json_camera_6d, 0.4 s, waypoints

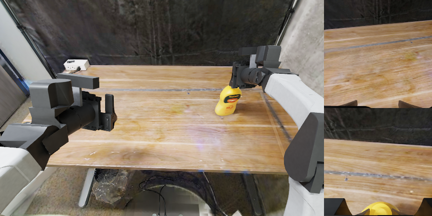R 316 -102 706, -7 -26 96, 100 -7 5, 36. L -184 29 520, 20 -28 94, 98 15 -16, 73. Camera 622, -1 -69 -72
{"right": {"position": [0.316, -0.102, 0.706], "rotation": [-0.057, -0.963, -0.263, 0.996, -0.073, 0.052], "gripper": 0.036}, "left": {"position": [-0.184, 0.029, 0.520], "rotation": [0.094, -0.949, -0.301, 0.976, 0.147, -0.162], "gripper": 0.073}}

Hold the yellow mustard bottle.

{"right": {"position": [0.291, -0.106, 0.653], "rotation": [-0.053, -0.941, -0.335, 0.995, -0.080, 0.068], "gripper": 0.024}, "left": {"position": [-0.131, 0.047, 0.547], "rotation": [0.216, -0.867, -0.450, 0.866, 0.383, -0.321], "gripper": 0.073}}
